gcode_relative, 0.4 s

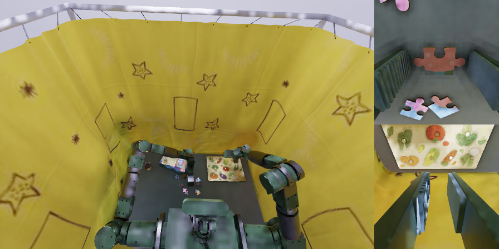R 486 -261 228, 42 -1 -91, 0 100 0, 18. L 394 33 13, 0 -1 -100, 100 6 0, 60. Camera -117 74 1147, 70 0 -71, 2 -100 3

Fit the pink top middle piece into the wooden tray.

T1 G91 G1 X0.0 Y0.0 Z0.0 A0.0 B0.0 C0.0 S18.3
T2 G91 G1 X0.1 Y0.2 Z5.0 A0.0 B0.0 C0.9 S43.8
